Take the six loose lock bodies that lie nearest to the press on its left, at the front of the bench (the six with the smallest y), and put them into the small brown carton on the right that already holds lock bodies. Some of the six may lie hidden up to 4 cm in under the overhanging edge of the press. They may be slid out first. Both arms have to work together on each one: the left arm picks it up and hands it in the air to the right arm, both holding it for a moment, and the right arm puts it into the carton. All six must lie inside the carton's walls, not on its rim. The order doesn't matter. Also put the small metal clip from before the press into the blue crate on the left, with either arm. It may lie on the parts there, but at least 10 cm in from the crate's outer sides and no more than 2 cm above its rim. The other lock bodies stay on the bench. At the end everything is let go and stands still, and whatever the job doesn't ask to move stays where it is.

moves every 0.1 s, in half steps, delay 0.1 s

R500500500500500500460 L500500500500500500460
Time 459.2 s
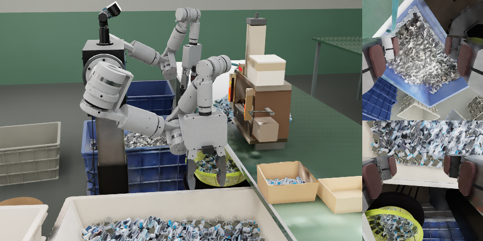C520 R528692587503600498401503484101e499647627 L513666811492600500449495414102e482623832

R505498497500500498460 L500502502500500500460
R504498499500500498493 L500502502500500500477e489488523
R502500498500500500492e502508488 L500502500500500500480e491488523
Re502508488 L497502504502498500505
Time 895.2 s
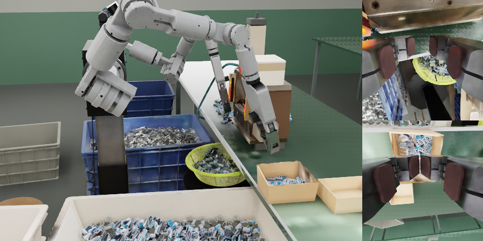C520 R587653578533594513484491598017e474528541 L562664726525596486495487401040e497616788

hold
L500500500500500500506
hold
hold
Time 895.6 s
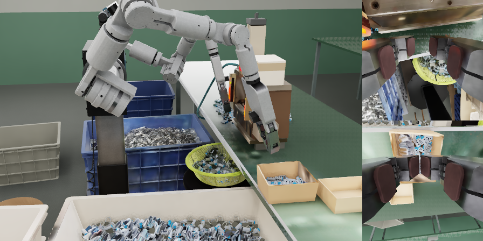C520 R587653578533594513484491598017e474528541 L562664726525596486495487401038e497616788

hold
L500500500500500500508
hold
hold
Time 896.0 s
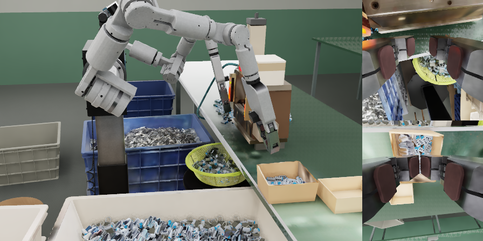C520 R587653578533594513484491598017e474528541 L562664726525596486495487401037e497616788

hold
L500500500500500500508
hold
hold
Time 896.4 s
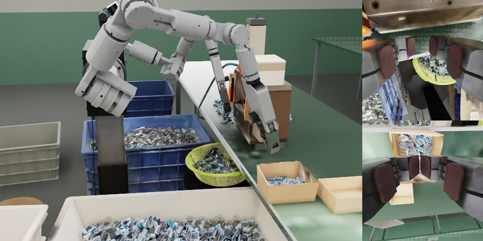C520 R587653578533594513484491598017e474528541 L562664726525596486495487401036e497616788

L500500500500500500505
hold
hold
hold
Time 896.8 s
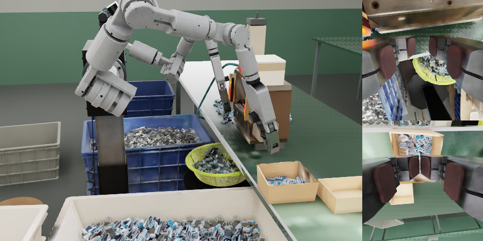C520 R587653578533594513484491598017e474528541 L562664726525596486495487401035e497616788

L500500500500500500505
L500500500498500500505
L494510497500500500500
L489518492502500500505
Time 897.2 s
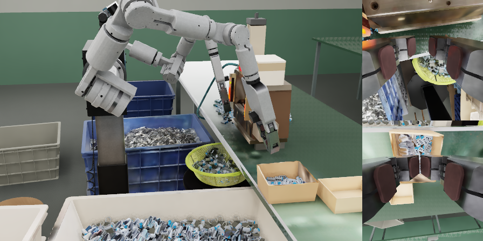C520 R587653578533594513484491598017e474528541 L562664726526596486495487401034e497616788

L485522490502500500511
L485524490504500501500
L485524492
L485524490
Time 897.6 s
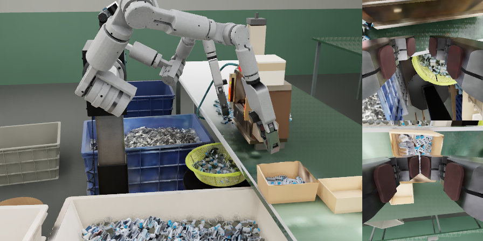C520 R587653578533594513484491598017e474528541 L559669725526596488496489401038e497619786

L485524490502500502506
L487518492e500502502
L487516492
L487520494502500500500
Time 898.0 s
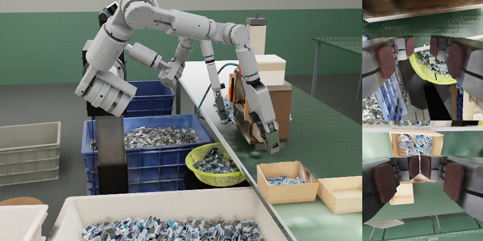C520 R587653578533594513484491598017e474528541 L556673722525596489495490401043e496621785

L483522489
L482520487502502500500
L483520489502502500506
L483522489
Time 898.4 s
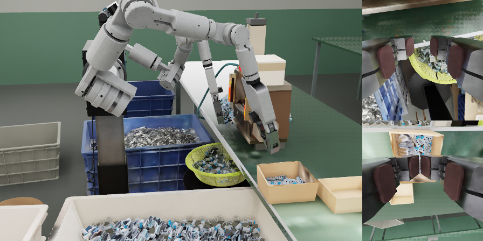C520 R587653578533594513484491598017e474528541 L553677721524597491495492400044e496624785

L483522489
L485518490502500500500
L485516490502500500506
L482516487
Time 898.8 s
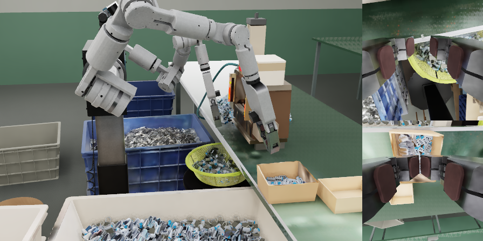C520 R587653578533594513484491598017e474528541 L550681719524597492495493400043e495627784

L480518487
L480520487
L482518487502502502505
L482518487502502502505
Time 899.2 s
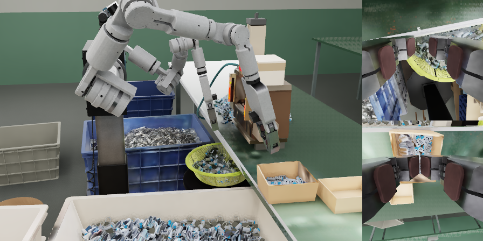C520 R587653578533594513484491598017e474528541 L546685716524597492495493400041e494631783

L482516487
L483516489
L488516486498502500500
L490518482498502498506
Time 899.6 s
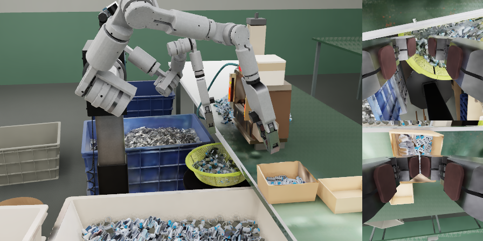C520 R587653578533594513484491598017e474528541 L543688713524597493494494400038e493633781

L490520482498502498500
L491520480496502499500
L493520481
L493520481496502499500
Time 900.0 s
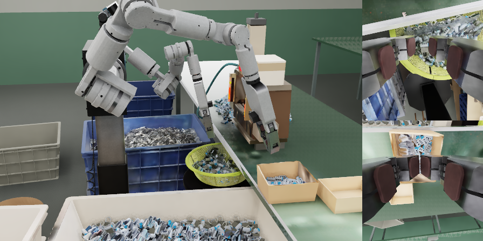C520 R587653578533594513484491598017e474528541 L541692709525596490493492401037e491636780

L491520480496502497507
L492514485
L498516486498502500500
L503518480494504497500e485528494
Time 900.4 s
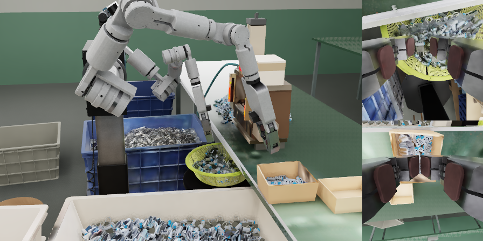C520 R587653578533594513484491598017e474528541 L540695705526596488491490401040e490640780

L503518478494504497500e481534491
L501518478494502497505
L501518478494502497500
L501520480496504497500
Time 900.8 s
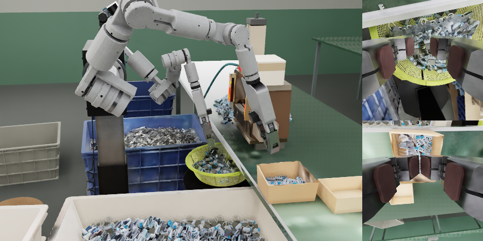C520 R587653578533594513484491598017e474528541 L541699701528595484489486402043e487645780

L503518480497504495500
L502516484e481530489
L504514486496502497505e478532487
L503512482494502497500
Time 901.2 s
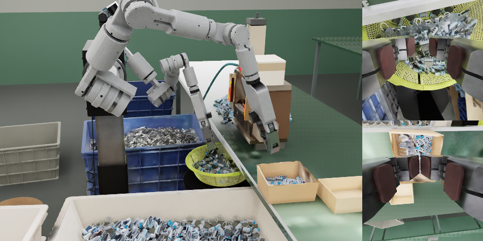C520 R587653578533594513484491598017e474528541 L542703697531593481486485402041e485649779

L504512486497502495500
L506512489497502495500
L505510491e483522491
L505508493498502498500e482522485
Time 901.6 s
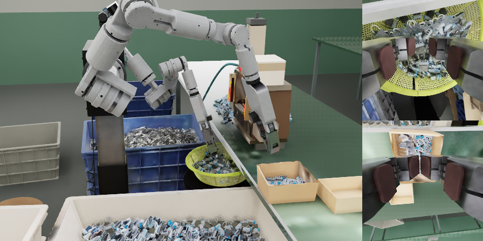C520 R587653578533594513484491598017e474528541 L543705694533592478485482403037e482653779

L501508490496502497508
L501508492
L503506494498502498500
L503504494e485516490
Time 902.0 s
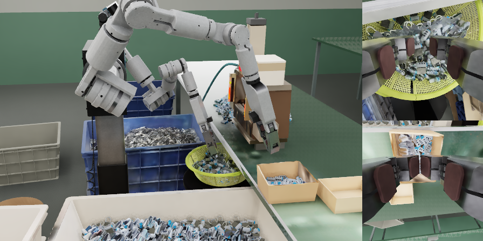C520 R587653578533594513484491598017e474528541 L544706692534591476483481403040e479657778

L503506494e484518486
L499506492498500500500
L501504494
L500504498498502498500
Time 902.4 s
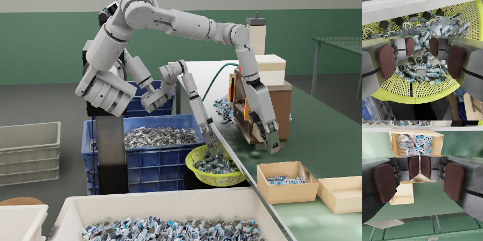C520 R587653578533594513484491598017e474528541 L545707691535590475482481404043e477659776

L502504498
L502504498e488512488
L501502496500500500507e486514484
L499502494
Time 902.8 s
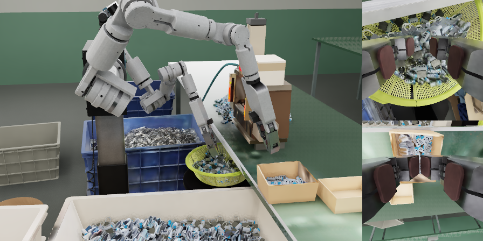C520 R587653578533594513484491598017e474528541 L545708691536590475481481404044e476660776

L501504496498500498500
L503504496
L500506498500502500505
L500502498
